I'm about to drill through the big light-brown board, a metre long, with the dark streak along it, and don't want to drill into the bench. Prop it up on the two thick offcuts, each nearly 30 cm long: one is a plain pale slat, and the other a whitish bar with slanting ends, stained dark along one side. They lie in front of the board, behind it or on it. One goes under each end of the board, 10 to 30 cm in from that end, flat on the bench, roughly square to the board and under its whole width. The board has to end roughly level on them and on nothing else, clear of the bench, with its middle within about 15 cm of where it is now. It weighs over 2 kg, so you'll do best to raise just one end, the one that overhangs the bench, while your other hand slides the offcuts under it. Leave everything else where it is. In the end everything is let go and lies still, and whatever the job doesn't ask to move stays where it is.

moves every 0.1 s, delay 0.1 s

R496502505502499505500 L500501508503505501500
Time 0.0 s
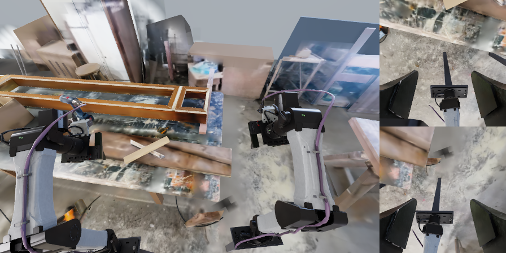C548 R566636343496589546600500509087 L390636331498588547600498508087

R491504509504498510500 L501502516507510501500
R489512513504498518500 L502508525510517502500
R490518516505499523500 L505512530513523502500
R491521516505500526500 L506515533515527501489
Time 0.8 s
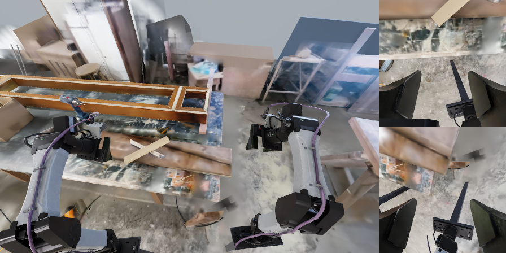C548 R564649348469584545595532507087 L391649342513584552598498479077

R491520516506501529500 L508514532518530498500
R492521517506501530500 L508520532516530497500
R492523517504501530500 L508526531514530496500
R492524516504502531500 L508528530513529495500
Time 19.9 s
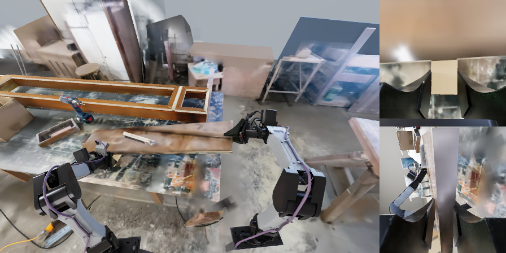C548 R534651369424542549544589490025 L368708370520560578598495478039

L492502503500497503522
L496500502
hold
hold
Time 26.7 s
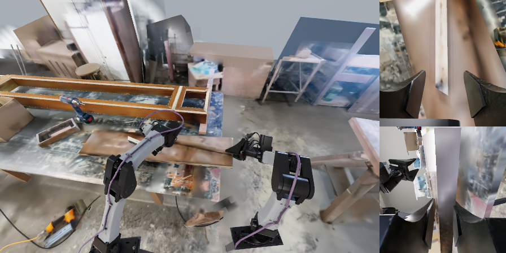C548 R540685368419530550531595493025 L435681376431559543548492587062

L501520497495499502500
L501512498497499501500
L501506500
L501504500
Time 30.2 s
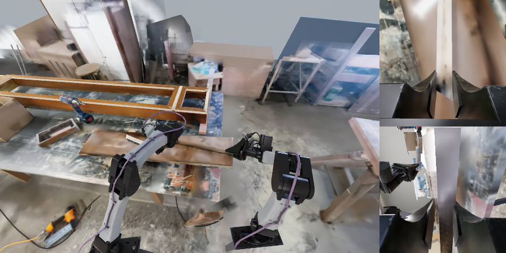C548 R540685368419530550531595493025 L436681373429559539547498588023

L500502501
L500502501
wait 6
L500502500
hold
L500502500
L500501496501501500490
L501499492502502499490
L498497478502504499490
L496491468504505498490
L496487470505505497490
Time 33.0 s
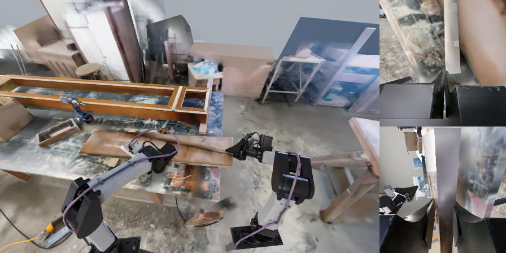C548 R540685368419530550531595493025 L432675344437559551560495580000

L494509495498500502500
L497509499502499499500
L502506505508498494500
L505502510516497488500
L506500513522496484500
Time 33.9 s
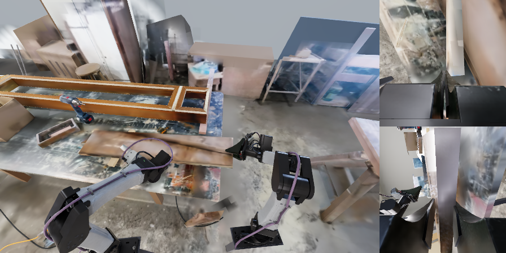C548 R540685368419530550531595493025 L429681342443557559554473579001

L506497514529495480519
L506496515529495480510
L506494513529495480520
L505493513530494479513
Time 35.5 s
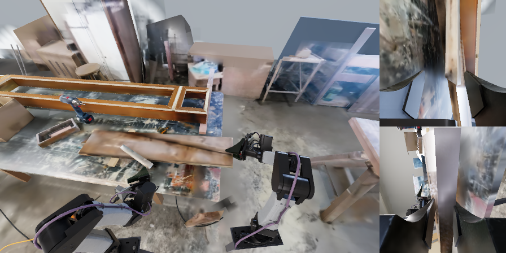C548 R540685368419530550531595493025 L426692341455524586511406532064

L504490504510500491500
L503495502506500495500
L501502500503500497500
L501505499501501499500
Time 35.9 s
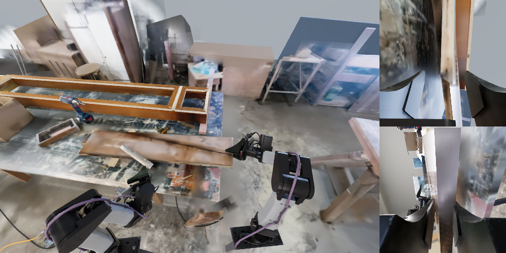C548 R540685368419530550531595493025 L426691342456520587505403525064

L501505498
L501503499
L502500500
L503498501502501498500
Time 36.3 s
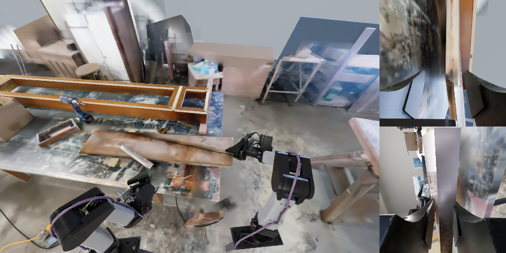C548 R540685368419530550531595493025 L426693341456521587506404526064

L503499501502501498500
L503499501502501498500
L503499501502501498500
L502498500
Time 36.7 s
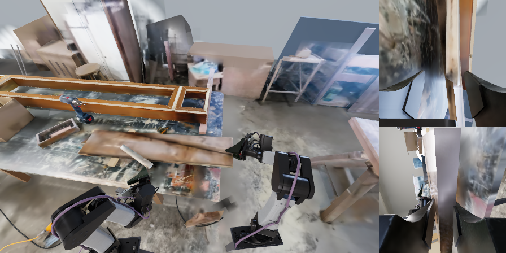C548 R540685368419530550531595493025 L426693342456521587505403525064

L502498500
hold
hold
hold
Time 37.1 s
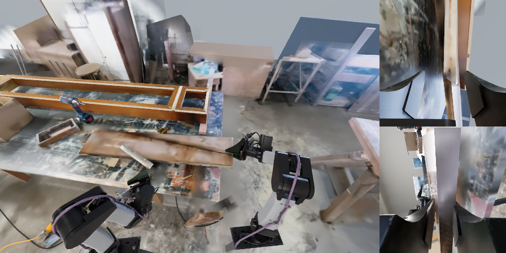C548 R540685368419530550531595493025 L426692342457520588504403524064

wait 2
L502495507503501498500
L505489514507501495500
L504488522510500494500
L502487527511499493500
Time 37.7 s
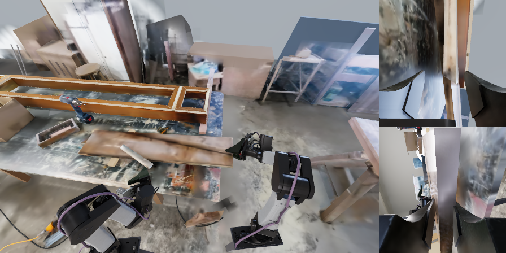C548 R540685368419530550531595493025 L427692342457519588504403523064

L502484529511499492500
L503483526510500492500
L503486521508500494500
L502492518506500496500
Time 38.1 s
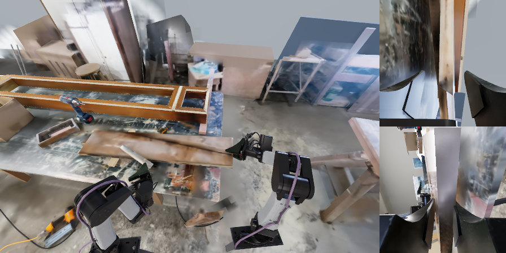C548 R540685368419530550531595493025 L426692349456514589499401516064

L502495516505500497500
L501495514504500497500
L501495514503499498500
L500496514503499498500
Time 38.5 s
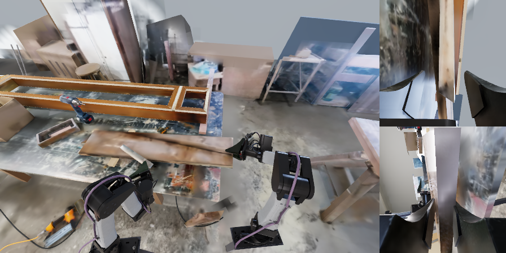C548 R540685368419530550531595493025 L426693351455513588498401514064

L500497512
L500498509
L501497507
L501496507
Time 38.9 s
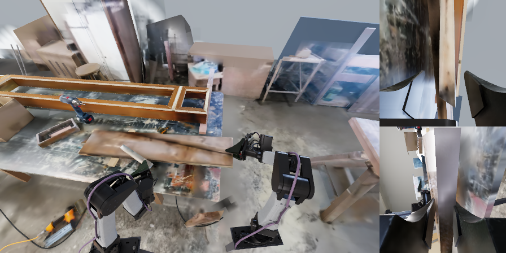C548 R540685368419530550531595493025 L425693353454512588498401513064

L501496507
L501495507
L501495507
L501496507501500499460
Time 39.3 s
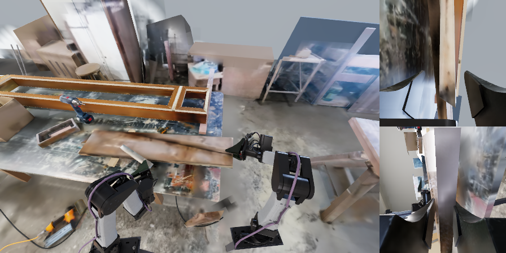C548 R540685368419530550531595493025 L425693353454512588498401512064

L501496506501500499460
L502498503500500499460
L501500501499501500474
L500502500498501501478
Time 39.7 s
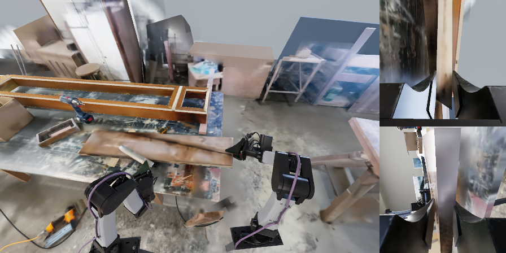C548 R540685368419530550531595493025 L426692355454511588496401510023

L500502499498501501478
L500502499498500501478
L500502499
L500502499
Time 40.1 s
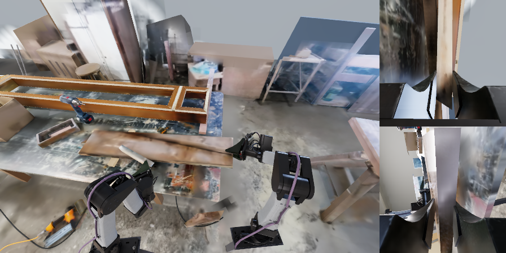C548 R540685368419530550531595493025 L426692355454511588496401510023

L500502499
L500503499
L500502499
hold
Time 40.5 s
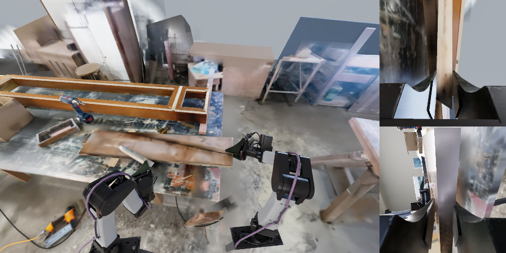C548 R540685368419530550531595493025 L426691355454512588496401511023

L499503498497500502490
L498505496495500504490
L497505491490500508490
L496505487486501511490
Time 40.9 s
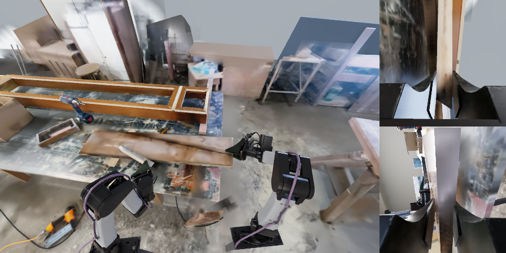C548 R540685368419530550531595493025 L425691355454513588497401513023

L495501480482502514490
L495500476479503516490
L497498473479503517490
L497500473478503517490
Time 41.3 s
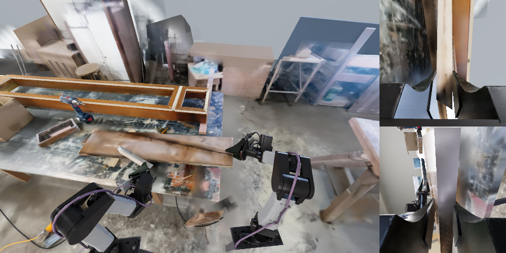C548 R540685368419530550531595493025 L424690351454521586506404526023

L497501474477503518490
L497496476479502517490
L497493476480502516490
L496493475480503516490
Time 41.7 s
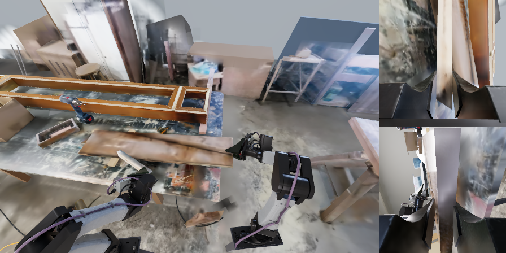C548 R540685368419530550531595493025 L425688342455535582524416549023

L496494474481503516490
L497493474482504516490
L500493474483505515490
L501492475484505513490
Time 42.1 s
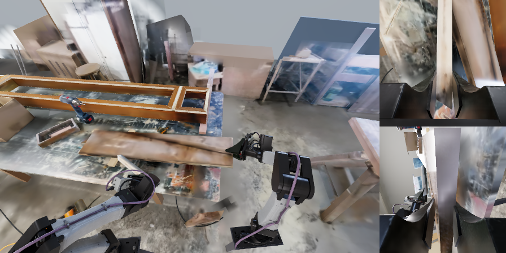C548 R540685368419530550531595493025 L425687334454546576539434564023

L503493475486506512490
L505495476487508511490
L506499475488509512490
L508501475488510511490
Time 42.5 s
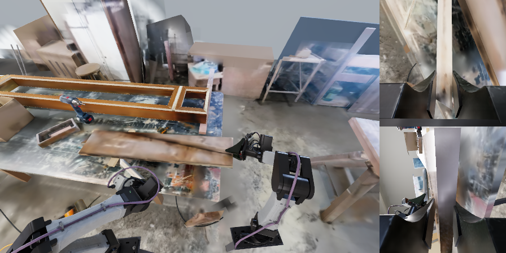C548 R540685368419530550531595493025 L428688325455555570552452571023

L512503476490512511490
L514506477490513511490
L517509477491515512490
L521509477492516512490
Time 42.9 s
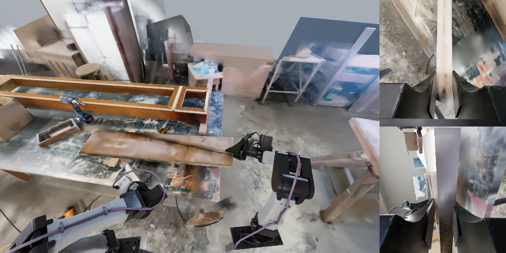C548 R540685368419530550531595493025 L432691316460562568566468568023

L527508479495517512490
L532508481496519511490
L538507486499520510490
L542505490501521510490
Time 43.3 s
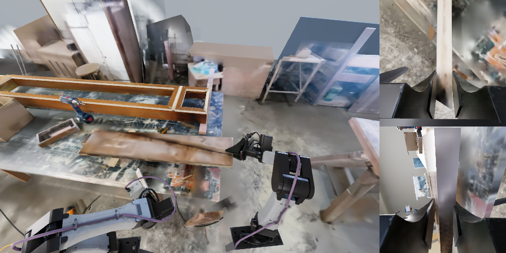C548 R540685368419530550531595493025 L441695308467565568581482556023

L535502497502517508490
L540500504504517505490
L546499510506519503490
L546499511506518503490
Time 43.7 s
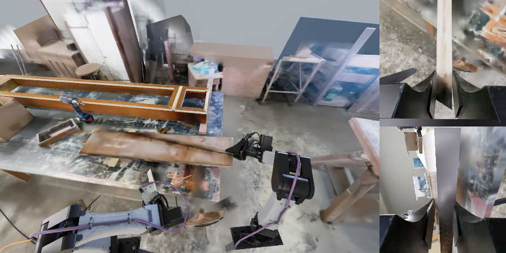C548 R540685368419530550531595493025 L450698304474565571591492541023

L550497518508519501490
L552496525509519500490
L555495531510520499490
L545493526509515498490
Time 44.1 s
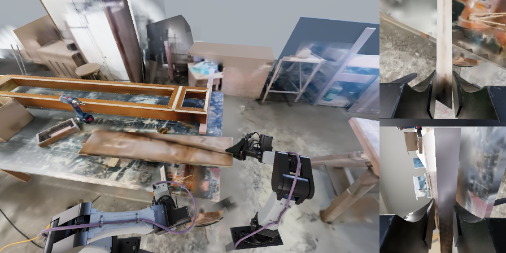C548 R540685368419530550531595493025 L460700307485564575597495523023

L541491534510514498490
L540490540510514497490
L540491543510514497490
L539492546510514497490
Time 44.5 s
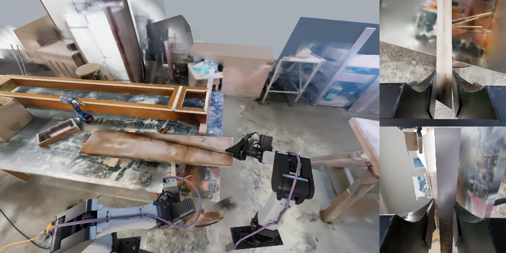C548 R540685368419530550531595493025 L468700315495562578600497509023

L539493548510514497490
L535492545510513496490
L536491548510513495490
L538490550509513494490
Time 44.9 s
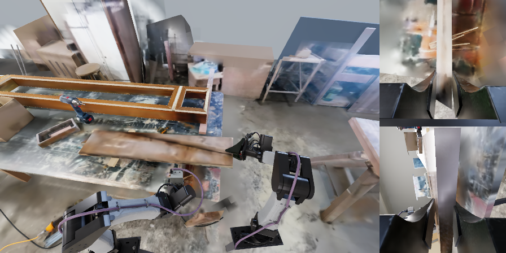C548 R540685368419530550531595493025 L473703326503561579600499497023

L536490546509511493490
L536491547509511493490
L535492546509511493490
L533492546509511493490
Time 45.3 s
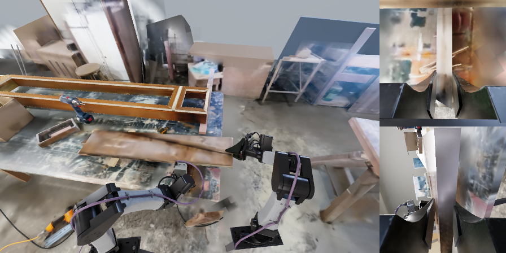C548 R540685368419530550531595493025 L478704337511560580599499487023

L529493542509508493490
L526494536508506493490
L524494532508505493490
L521494528508504493490
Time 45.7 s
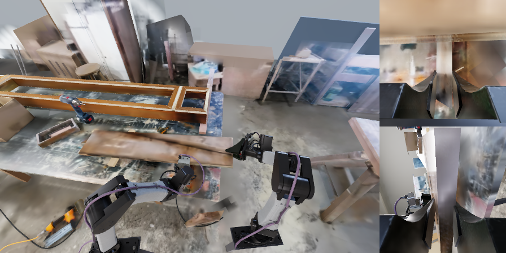C548 R540685368419530550531595493025 L481707347516558580598499481023

L517496522507502493490
L514497517507500494490
L512498514507499494490
L510500513507498495490
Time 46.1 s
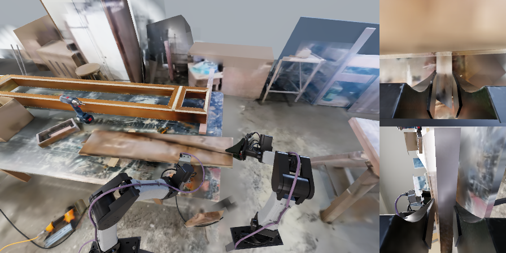C548 R540685368419530550531595493025 L483707349519557580598498479023

L509502512506498495490
L507505510505498497490
L505505509504498497490
L505506508504498498490
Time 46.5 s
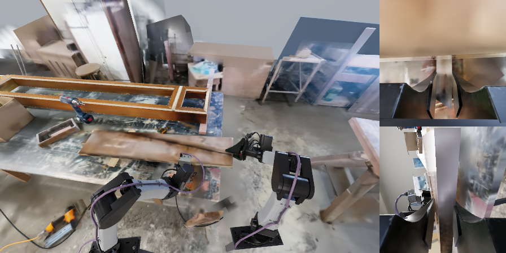C548 R540685368419530550531595493025 L483707350519556581598496479023

L504506508504498498490
L504506508504498498490
L504506508503498498490
L504506508503498498490
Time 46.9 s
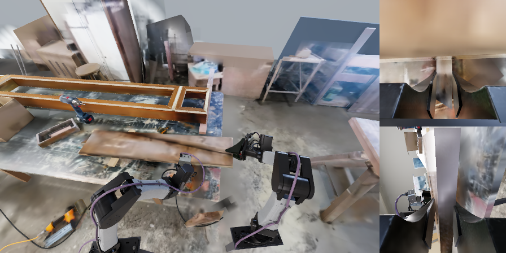C548 R540685368419530550531595493025 L484707350520555581598496479023

L504506508503498498490
L503505506503499499490
L502506505
L501506505
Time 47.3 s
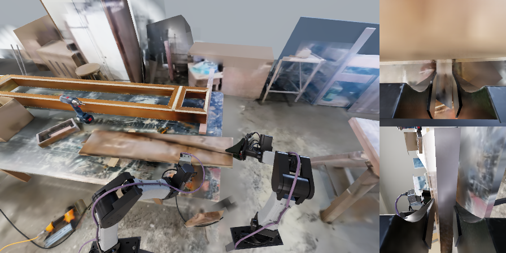C548 R540685368419530550531595493025 L484707351520554582598495479023

L501506505
L501506504
L501506504
L500506503
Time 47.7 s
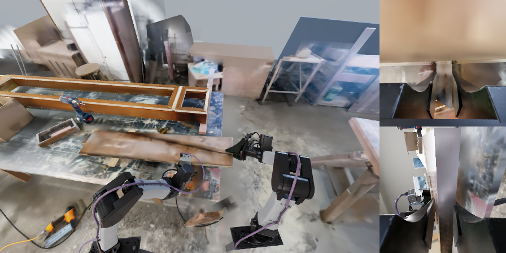C548 R540685368419530550531595493025 L485707352520553583598495479023

L498506501
L498506500
L497506500
L497506500
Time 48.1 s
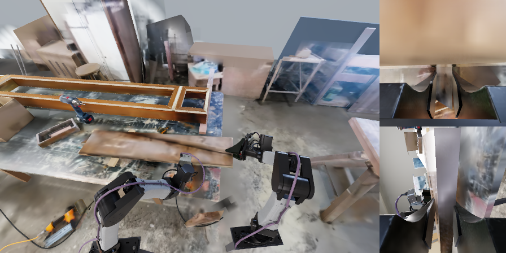C548 R540685368419530550531595493025 L485707353521551583598494480023

L497506499
L497504499
L497503499
L497503499499499502528
L497503499499499502528
L497502499499499502524
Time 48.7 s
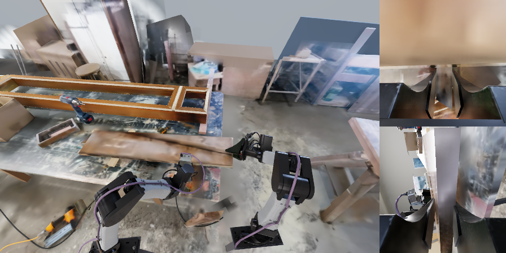C548 R540685368419530550531595493025 L485708352520552583598495480037

L499495501
L499496501
L499496501
L499496501
L499496501
L499496501
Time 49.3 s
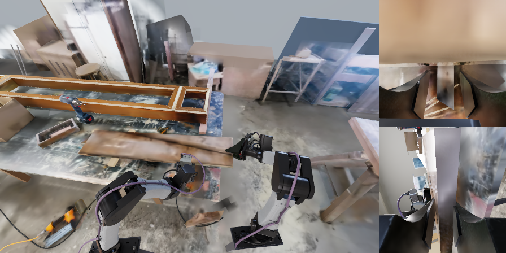C548 R540685368419530550531595493025 L485709352520553583598495480049

L499496501
L500496500
L500496500
L500496500
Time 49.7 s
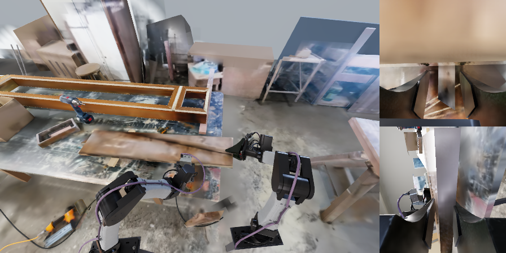C548 R540685368419530550531595493025 L484709352519553583598496480049

L501496500
L501496500
L501496500
L501496500
L502496501
L502496501
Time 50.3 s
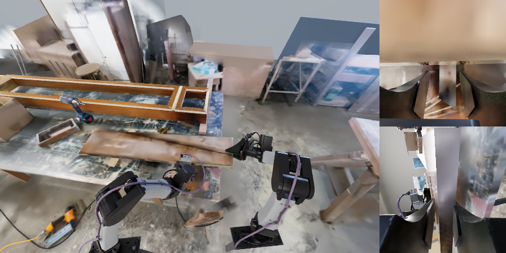C548 R540685368419530550531595493025 L484709352518554583598497481049

L502496501
L502496501
L502496501
L502496501
L502497501
L502498501
L502499501
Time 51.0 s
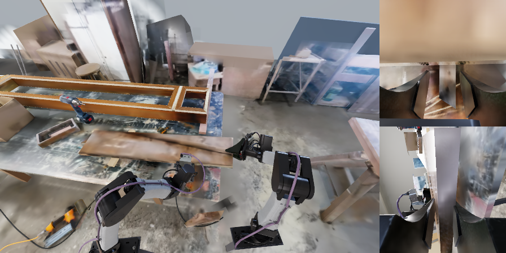C548 R540685368419530550531595493025 L484709352518553583598497481049

L502499501
L497496494499500500500
L492494488498499502500
R501501501 L487485478497499503500
R501501502502500500490 L482481470496498505500
R501502502 L482485468496498507500
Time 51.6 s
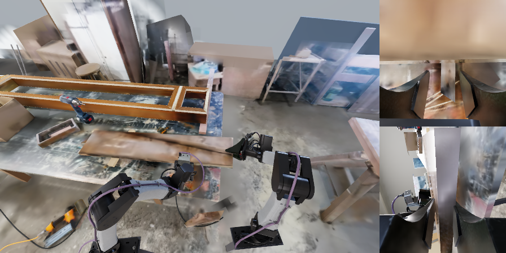C548 R540685368419530550531595493025 L483703350518552583598495481049

R501506501504500501490 L484483468496499506516
R502510501505500501490 L484484470496499506516
R502514500505500502490 L483485472496498506509
R502522497505500502490 L488485478498499505506
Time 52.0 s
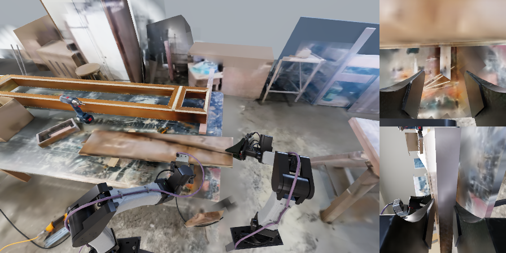C548 R540685368419529551530595494025 L482691343519552583598495481065

R502526495505501503490 L492487483499500503505
R502529493505501503490 L495495489499500503500
R502528493505501504490 L497500494
R502520496505500502490 L498505496499499503500
